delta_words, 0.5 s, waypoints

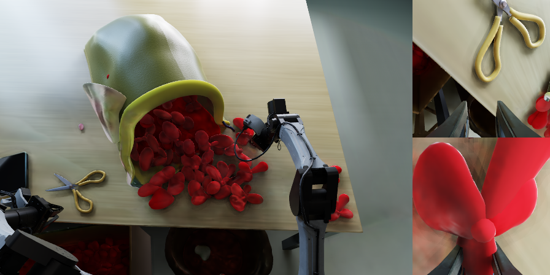R 200 899 472, -29 93 22, 62 1 79, 23. L -457 816 181, 27 90 34, 53 -43 73, 27. Camera 916, 1 88 48, 100 -1 0

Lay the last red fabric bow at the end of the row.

R right 16 up 34 near 4 cw 1 close 5 L right 0 tipaway 0 close 1
